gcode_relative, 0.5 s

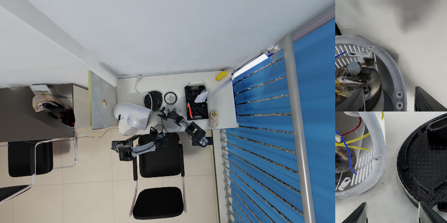R 298 15 53, 24 92 -32, 86 -35 -36, 44. L 143 94 78, 61 30 -73, -79 26 -56, 44. Camera 249 -73 1207, 5 1 -100, -4 -100 -1

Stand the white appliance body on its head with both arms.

T1 G91 G1 X-2.7 Y10.5 Z-3.3 A1.6 B0.5 C-0.1 S44.3
T2 G91 G1 X3.2 Y7.6 Z-21.6 A2.7 B0.5 C-0.1 S44.6
